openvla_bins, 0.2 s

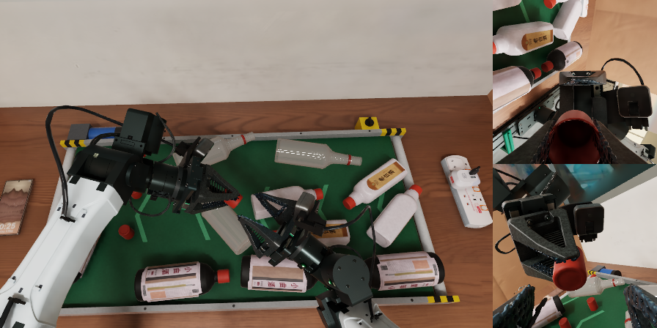R 14 82 592, -79 -61 7, 48 -55 68, 65. L -30 60 591, 90 26 34, 43 -50 -75, 29. Camera 843, -2 -48 -88

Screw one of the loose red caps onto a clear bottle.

128 128 128 128 128 128 172 129 127 126 125 130 127 0
